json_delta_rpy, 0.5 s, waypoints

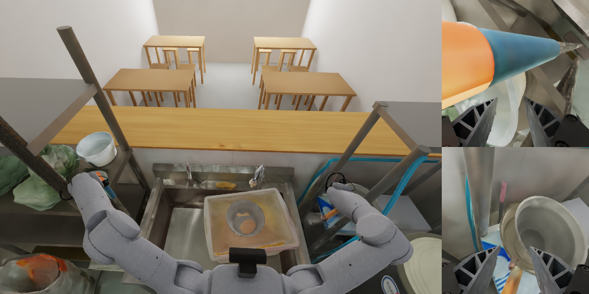R 496 -575 500, 48 -51 -71, -49 -83 27, 35. L 360 718 620, 34 46 -82, -57 -58 -57, 33. Camera -112 74 1457, 70 3 -71, 4 -100 0

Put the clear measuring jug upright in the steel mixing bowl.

{"right": {"position": {"x": 0.1, "y": 0.2, "z": -0.1}, "rotation": {"roll": 0.0, "pitch": 0.1, "yaw": 0.0}, "grip": 0.44}, "left": {"position": {"x": -0.6, "y": 0.6, "z": -0.7}, "rotation": {"roll": 0.1, "pitch": -0.1, "yaw": -0.4}, "grip": 0.00}}
